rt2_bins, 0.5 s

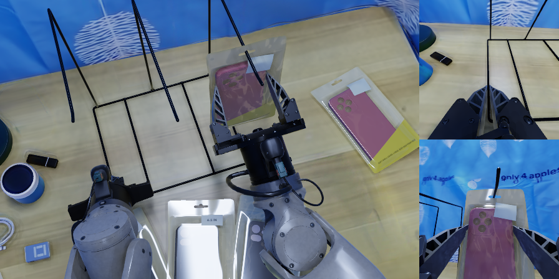R 457 -63 225, 93 16 33, 17 -99 0, 77. L 404 178 10, 68 11 -73, 18 -98 2, 4. Camera 103 37 859, 39 -6 -92, -14 -99 0

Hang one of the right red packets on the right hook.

0 182 138 127 131 112 131 142 128 128 128 128 128 128 255
